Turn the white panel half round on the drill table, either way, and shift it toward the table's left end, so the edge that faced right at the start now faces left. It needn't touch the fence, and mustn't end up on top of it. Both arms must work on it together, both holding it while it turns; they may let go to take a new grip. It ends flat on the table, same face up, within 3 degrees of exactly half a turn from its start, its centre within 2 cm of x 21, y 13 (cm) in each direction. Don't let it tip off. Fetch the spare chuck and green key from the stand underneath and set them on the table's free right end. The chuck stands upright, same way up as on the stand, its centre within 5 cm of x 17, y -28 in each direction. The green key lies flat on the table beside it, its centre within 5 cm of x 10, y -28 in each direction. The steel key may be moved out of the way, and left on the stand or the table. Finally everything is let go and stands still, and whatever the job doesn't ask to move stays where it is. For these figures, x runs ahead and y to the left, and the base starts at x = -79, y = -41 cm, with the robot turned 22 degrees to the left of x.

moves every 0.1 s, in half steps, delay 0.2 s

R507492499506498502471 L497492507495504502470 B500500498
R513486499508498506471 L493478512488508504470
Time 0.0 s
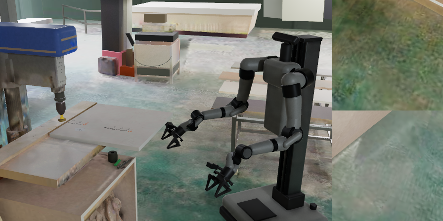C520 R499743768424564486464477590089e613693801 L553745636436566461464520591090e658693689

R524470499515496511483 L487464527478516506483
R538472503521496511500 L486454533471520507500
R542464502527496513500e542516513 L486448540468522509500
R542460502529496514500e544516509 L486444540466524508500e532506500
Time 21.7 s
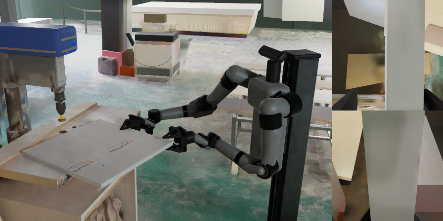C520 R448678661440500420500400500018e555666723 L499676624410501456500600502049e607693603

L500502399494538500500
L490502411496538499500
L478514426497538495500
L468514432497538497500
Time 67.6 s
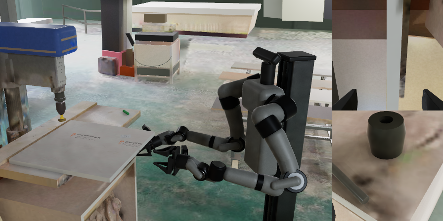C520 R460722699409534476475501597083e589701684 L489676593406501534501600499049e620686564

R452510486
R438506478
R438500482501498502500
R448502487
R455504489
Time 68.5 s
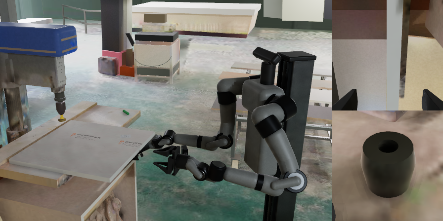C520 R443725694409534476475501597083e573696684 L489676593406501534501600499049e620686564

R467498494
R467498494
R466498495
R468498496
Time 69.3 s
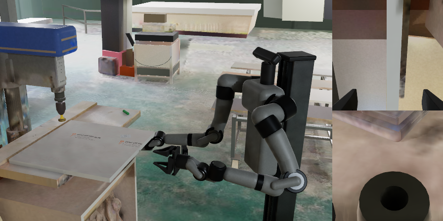C520 R431726690409534475474501597083e561690684 L489676593406501534501600499049e620686564

R499500510
R502502509
R502502509
R502502509
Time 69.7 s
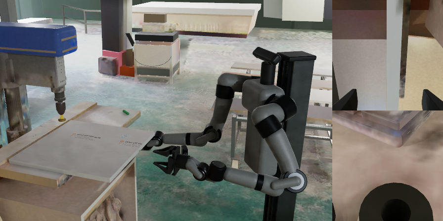C520 R430725690409534475474501597083e559688684 L489676593406501534501600499049e620686564

R500502506
R501502504
hold
hold
hold
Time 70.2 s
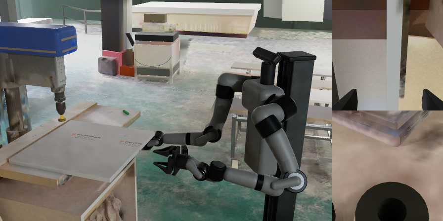C520 R430725690409534476474500597083e559688684 L489676593406501534501600499049e620686564

R500500500500500500460
R500500500500502500460
R500500500500502500460
R499500498500500500460
R498500500500500500460
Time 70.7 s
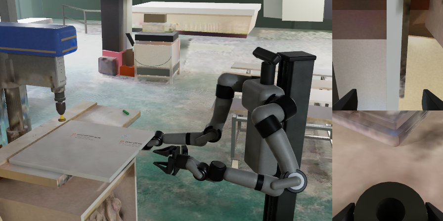C520 R430725690409534476474500597051e559688684 L489676593406501534501600499049e620686564

R500500500500500500460
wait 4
R509498504
R519494507
R523492508
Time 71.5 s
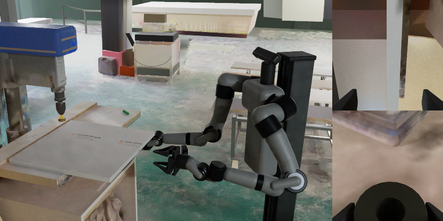C520 R430725691409534476475500597051e559689684 L489676593406501534501600499049e620686564

R525494506
R528496505
R528494505
R528496505
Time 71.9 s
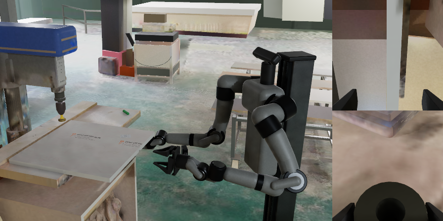C520 R436725693409535477475499597052e565692684 L489676593406501534501600499049e620686564

R527496507
R527496509
R526494511
R527488509
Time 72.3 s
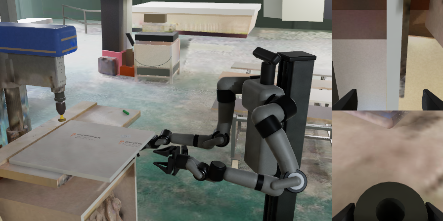C520 R440725695409535477475498597052e570695685 L489676593406501534501600499049e620686564

R525484508
R525480506496496501490
R526474505498496501490
R528464505497494503490
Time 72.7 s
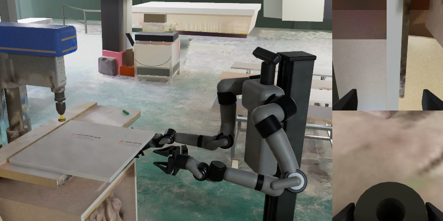C520 R446725697410536477475499597052e575697685 L489676593406501534501600499049e620686564

R529456507499494506490
R543440509499492506490
R557430511497490503490
R558408515499488504490
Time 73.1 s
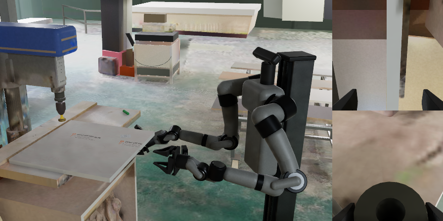C520 R453721699410537475473500596052e582699686 L489676593406501534501600499049e620686564

R553394518499488504490
R538380514499490506490
R528378513499490506490
R514382510499490504490e480488545
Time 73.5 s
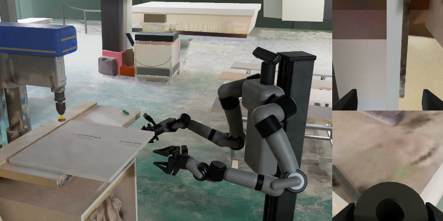C520 R465705703412537470468501595052e589700690 L489676593406501534501600499049e620686564

R505378512500492506490e469484550
R494376507500492508490
R489378510500492506490
R467382514500492506490
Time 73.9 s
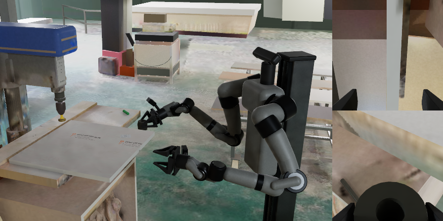C520 R468684709413537467465502594052e584697698 L489676593406501534501600499049e620686564

R448380518502494509490
R419406518500496506490
R401430522
R388460517
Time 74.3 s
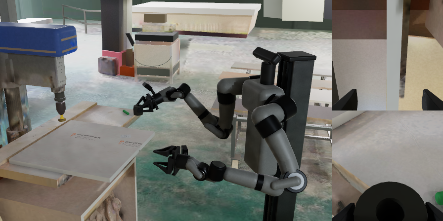C520 R461668713413536466464501593052e572691705 L489676593406501534501600499049e620686564

R386472518502500507490
R386486518502502507490
R386494516501502504490e429430503
R404506513e444438502
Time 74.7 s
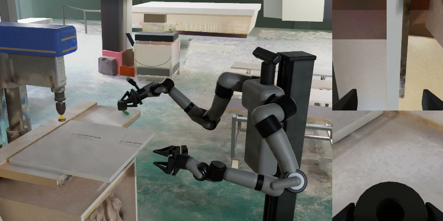C520 R437666718413536466464502593052e555679708 L489676593406501534501600499049e620686564

R421508511500500506490
R450508504500500506490
R471506499500500506490
R484502496500498506490
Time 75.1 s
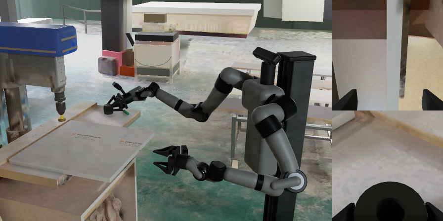C520 R422673721413537468466502594052e546670707 L489676593406501534501600499049e620686564

R491508494
R496506493
R498506491
R498506491
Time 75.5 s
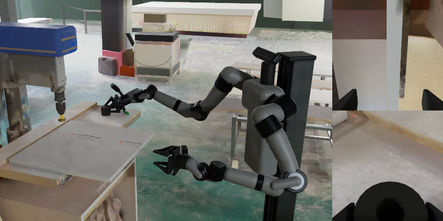C520 R420674722412535468466500594052e545668707 L489676593406501534501600499049e620686564

R498506491
R498506491
R498506491
R500504494
R500502494
R499502496
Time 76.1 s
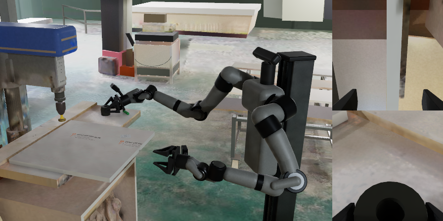C520 R419674722412534468466500594052e545668707 L489676593406501534501600499049e620686564

hold
R500502498500500500533
R500500500500500500533
R502500500500500500530
R501498504500502500510
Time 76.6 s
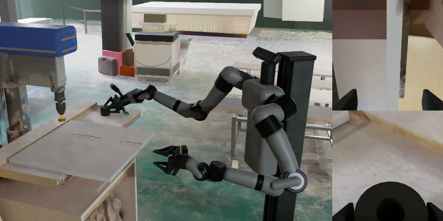C520 R419674721412535467465500594074e545668706 L489676593406501534501600499049e620686564

R501498504
R501498504
hold
R505488503
R507478504
R522460510
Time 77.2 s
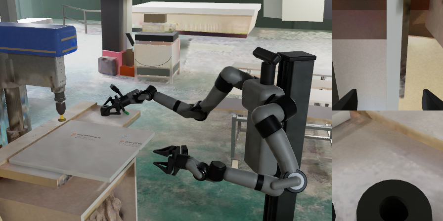C520 R419674721412535467465500594083e545669706 L489676593406501534501600499049e620686564

R535450517
R559448527
R578454532
R584466534
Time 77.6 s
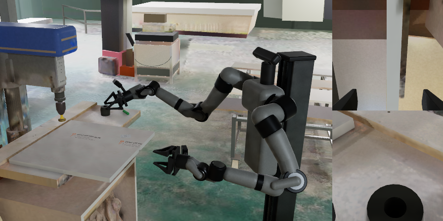C520 R425666722412534468466500594083e547671708 L489676593406501534501600499049e620686564

R579474529
R566476523
R555478520
R538484512
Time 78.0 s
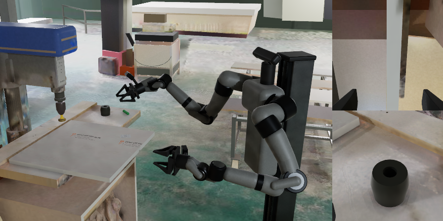C520 R440659729411534469466500594083e555676713 L489676593406501534501600499049e620686564

R527488507
R514494502
R506496500
R503496497
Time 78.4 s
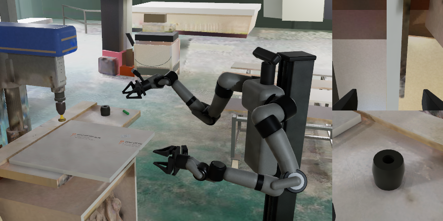C520 R447656731412534469467500594083e559678715 L489676593406501534501600499049e620686564

R503496497
R502496500
hold
hold
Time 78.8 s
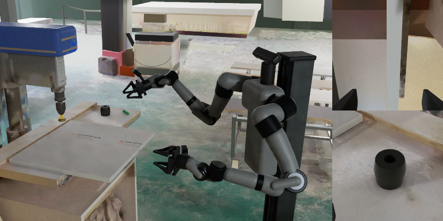C520 R447656731412535468466500594083e559678715 L489676593406501534501600499049e620686564

hold
hold
hold
hold
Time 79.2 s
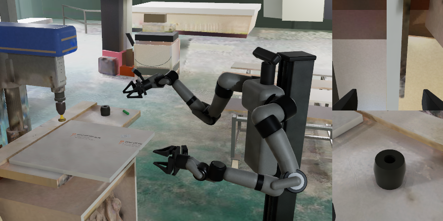C520 R447655731412535468466500594083e559678716 L489676593406501534501600499049e620686564

hold
hold
hold
hold
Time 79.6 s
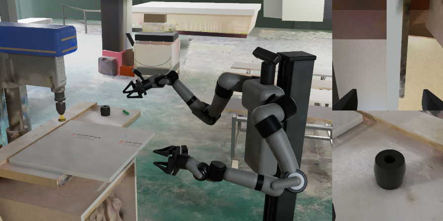C520 R447655731412534468466500594083e559678716 L489676593406501534501600499049e620686564

hold
hold
hold
hold
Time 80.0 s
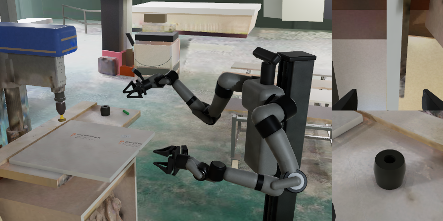C520 R447655731412535468466500594083e559678716 L489676593406501534501600499049e620686564

done
